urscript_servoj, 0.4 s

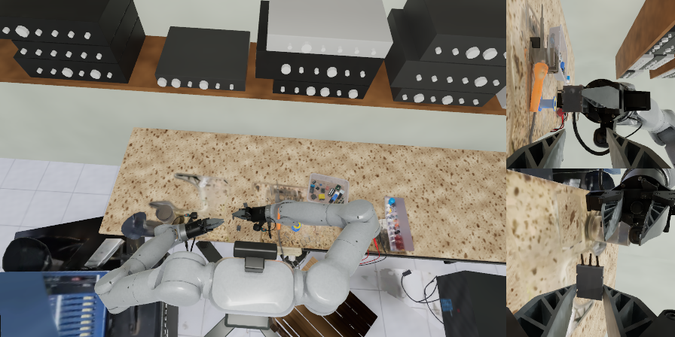R joints -13 -54 -37 -98 -33 -11 -22, 317 92 120, 2 93 -35, -3 36 93, 18. L joints 108 -32 -64 -89 -99 38 -55, 277 145 130, 34 -94 1, 0 1 100, 29. Camera -89 15 1324, 48 1 -88, 6 -100 2
servoj([-0.2201, -0.9347, -0.6445, -1.7034, -0.5770, -0.1980, -0.3901]) # right
rq_move(198) # right
servoj([1.8875, -0.5567, -1.1247, -1.5575, -1.7356, 0.6710, -0.9568]) # left
rq_move(166) # left

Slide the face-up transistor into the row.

servoj([-0.2664, -0.9313, -0.6387, -1.6951, -0.5994, -0.1718, -0.4681]) # right
rq_move(209) # right
servoj([1.8845, -0.5530, -1.1190, -1.5572, -1.7391, 0.6673, -0.9576]) # left
rq_move(168) # left
